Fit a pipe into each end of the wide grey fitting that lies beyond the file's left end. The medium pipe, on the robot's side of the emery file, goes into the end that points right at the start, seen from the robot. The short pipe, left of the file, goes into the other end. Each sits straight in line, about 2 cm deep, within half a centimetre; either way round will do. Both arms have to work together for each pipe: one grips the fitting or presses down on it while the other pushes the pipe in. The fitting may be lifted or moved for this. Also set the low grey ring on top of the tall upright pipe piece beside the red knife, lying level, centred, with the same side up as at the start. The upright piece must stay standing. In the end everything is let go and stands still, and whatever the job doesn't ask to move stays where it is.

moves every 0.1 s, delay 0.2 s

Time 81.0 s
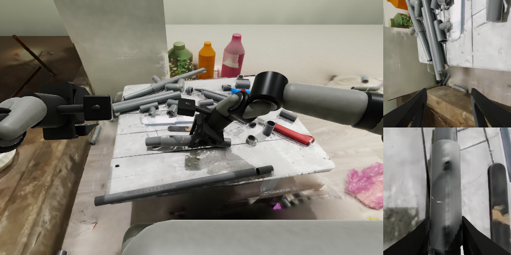C547 R498608335440580500500500600032e598548290 L444575329521567571506572430048e422507214

R499502499
R499502499
hold
L498501500
hold
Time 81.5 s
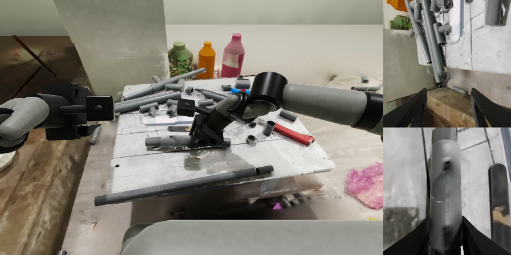C547 R498608335440580500500500600032e598548290 L445575329522567571506571430048e422508214

hold
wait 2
R500500500500500499517
R500500500500500499516
R500500500501500500515
R502501500
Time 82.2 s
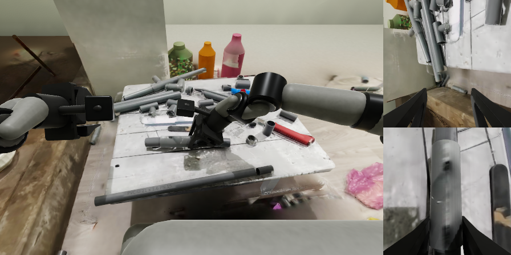C547 R497608334440580500500500600038e598548290 L445575329522568570506571430048e422508214

hold
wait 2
R502486499
R504473499
R514462501500497498500
R523457505502494496500
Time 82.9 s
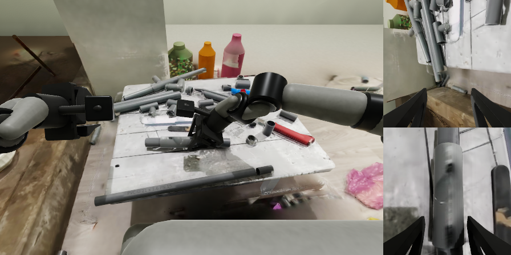C547 R498607333440580500500500600046e598546289 L445575329522568570506571430048e422508214

R533474504502491493500
R536490503502489491500
R528499503501491493500
R529501502501491493500
R535501503502489492500
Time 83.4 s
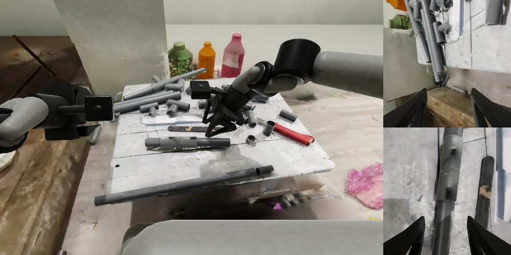C547 R510594335448585495487498599046e603533285 L445575329522568570506571430048e422508214

R530500504501492493500
R531500505501492493500
R534501502502489492500
R529501502501492493500
R528501503501494493500
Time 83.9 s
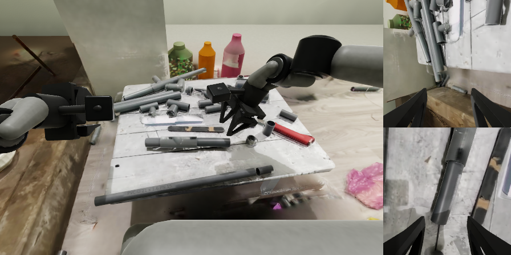C547 R523595336460591490469497595046e606527280 L445575329522568570506571430048e422508214

R524500501501492494500
R524500502501492494500
R523500503500495495500
R513500501500497497500
R511500501500497497500
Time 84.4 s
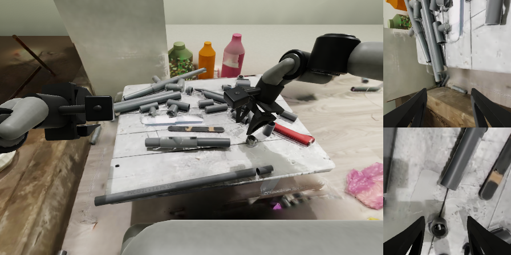C547 R535595337470595488456498590046e608524276 L445575329522568570506571430048e422508214

R511500500500497497500
R513500501500497497500
R512500501500497497500
R511500501500498497500
R511499500500498497500
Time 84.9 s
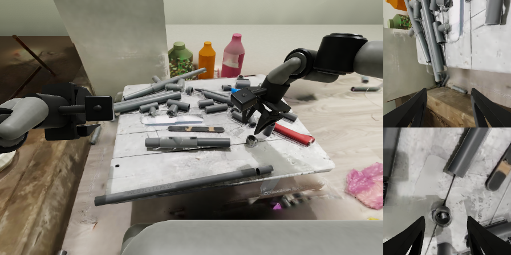C547 R539595338475596488452498587046e608524275 L445575329522568570506571430048e422508214

R511499500499498498500e503503497
R508500500e503504498
R504499501
R501501498
R501501498
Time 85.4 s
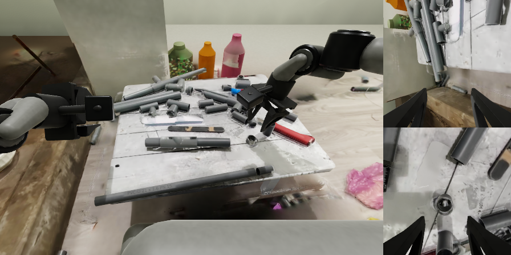C547 R543594339478597489450498586046e609523274 L445575329522568570506571430048e422508214

R501501498
hold
hold
hold
hold
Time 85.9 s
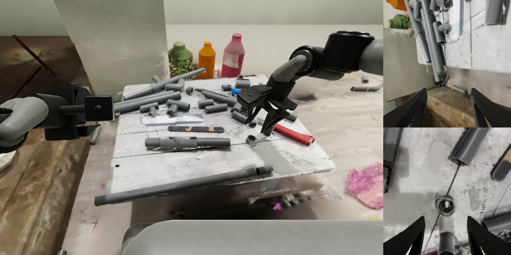C547 R543595338478597487449500586046e609524274 L445575329522568570506571430048e422508214

hold
R499511500
R499520500
R498519500
R497517501
R496514503
R497515502
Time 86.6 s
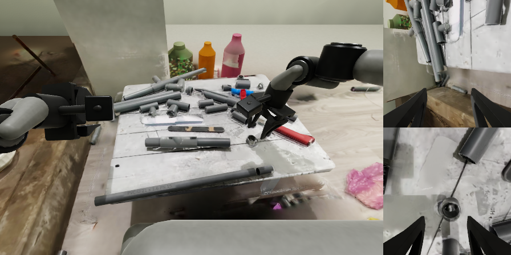C547 R544601338479597486449501586046e609526275 L445575329522568570506571430048e422508214

R497513501
R498509502
R497508502
R498508502
R497509501
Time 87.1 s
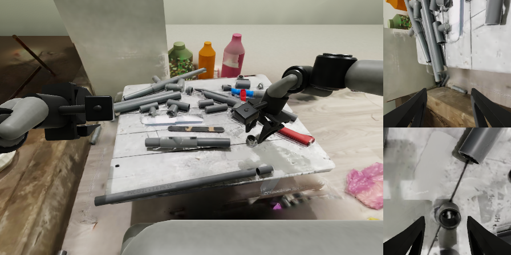C547 R544605338479597486449501586046e609529276 L445575329522568570506571430048e422508214

R498509501
R497506502
R498503502
R498501502
R498501502
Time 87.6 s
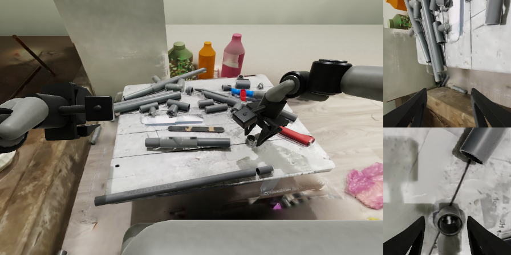C547 R544609338479597486449501586046e608530277 L445575329522568570506571430048e422508214

R498501502
R498501502
hold
hold
hold
hold
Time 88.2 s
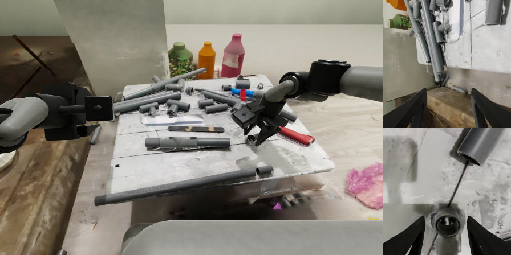C547 R543609338478597487449500586046e608530277 L445575329522568570506571430048e422508214

R500500500501500500460
R500500500501500500460
R501500500500500499467
R501500500500500500475
R500500499500500500475
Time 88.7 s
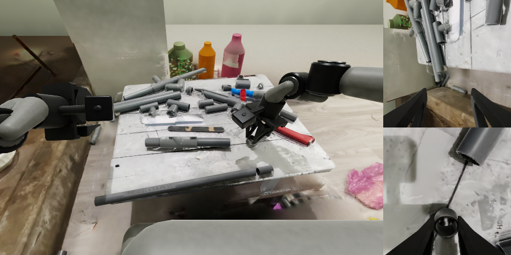C547 R543609338478597487449500586025e608530277 L445575329522568570506571430048e422508214

R500500499500500500475
R500487500
R500475500
R502461501
R506452505
R517463511
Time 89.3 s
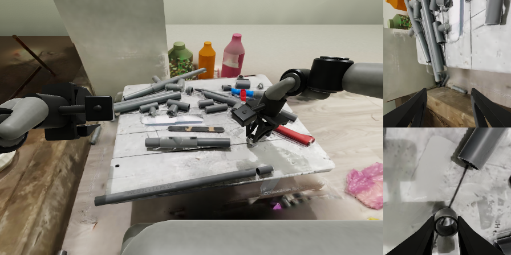C547 R543607337478597487449500586025e608529277 L445575329522568570506571430048e422508214

R523479513
R525490514
R522497510
R516500508
R514502505
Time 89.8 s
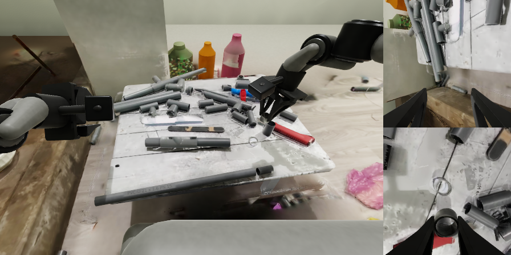C547 R551591344479597489449498586025e609523274 L445575329522568570506571430048e422508214

R512502504
R509500504
R506503503
R503506501
R503508500
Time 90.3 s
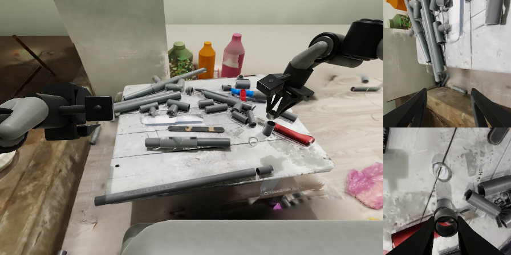C547 R556592347478597488449499586025e610524274 L445575329522568570506571430048e422508214

R503508500
R502506500
R501503501
hold
hold
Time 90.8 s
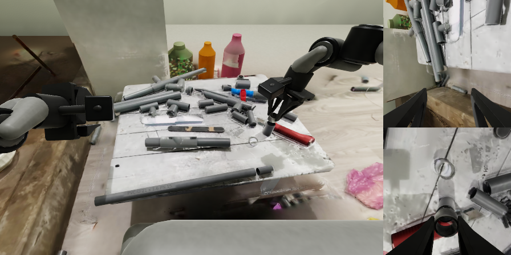C547 R557594347479597487449500586025e610525274 L445575329522568570506571430048e422508214

hold
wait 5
R500503500
R501505500
R501507500
R500507500
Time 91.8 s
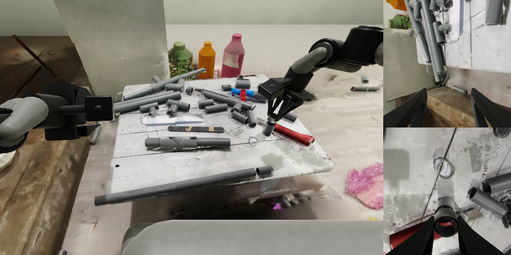C547 R557595347478597488449500586025e610525274 L445575329522568570506571430048e422508214

R499507499
R499506498
R500504498
R500502499
hold
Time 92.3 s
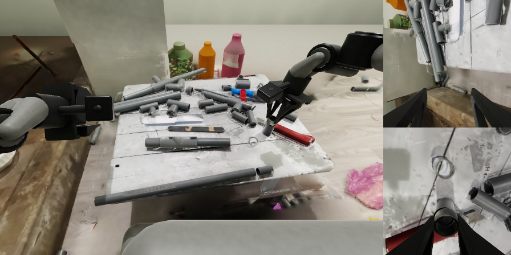C547 R558597347478597488449499586025e610526275 L445575329522568570506571430048e422508214

hold
R500501499500500500520
R501501500500500500520
R501500500500500499518
hold
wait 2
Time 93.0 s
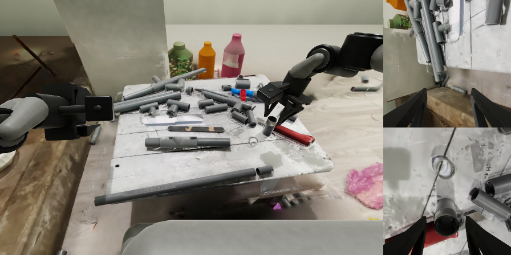C547 R558598347478597488449499586043e610526275 L445575329522568570506571430048e422508214

hold
R500487500
R499475500
R507461496
R513452494
R527455489
R533463484
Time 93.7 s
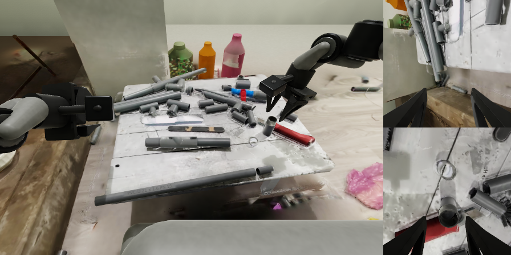C547 R557592346478597486449501586043e610524274 L445575329522568570506571430048e422508214

R532472484
R528475487
R514484492
R505492497
R500496499
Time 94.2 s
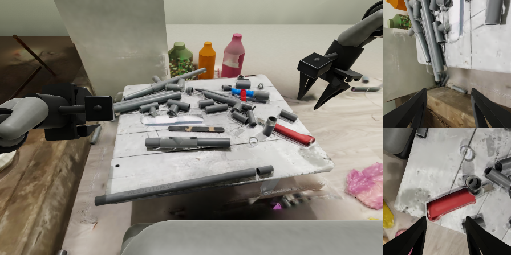C547 R572575340479597487450500586043e613514262 L445575329522568570506571430048e422508214

R499497499
R499497499
R499498499
hold
hold
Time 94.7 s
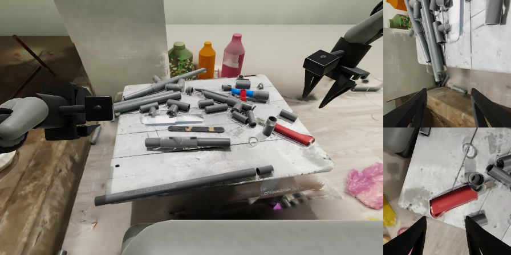C547 R573574339479597487450500586043e613514260 L445575329522568570506571430048e422508214

hold
hold
hold
hold
hold
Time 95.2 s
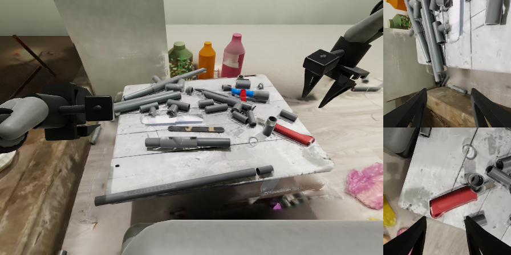C547 R573574339479597487449500586043e613513260 L445575329522568570506571430048e422508214

hold
hold
hold
hold
hold
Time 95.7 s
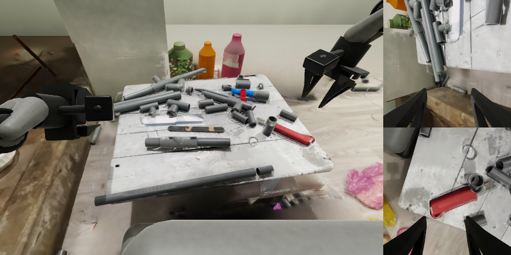C547 R572574339479597487449500586043e613513260 L445575329522568570506571430048e422508214

hold
hold
hold
hold
hold
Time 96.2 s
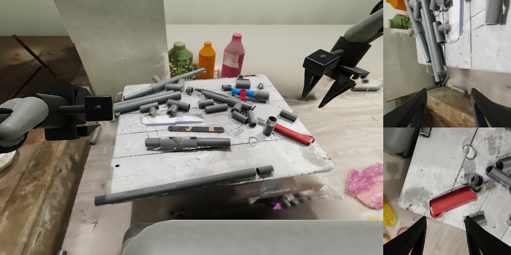C547 R572574339479597487449500586043e613513260 L445575329522568570506571430048e422508214

done
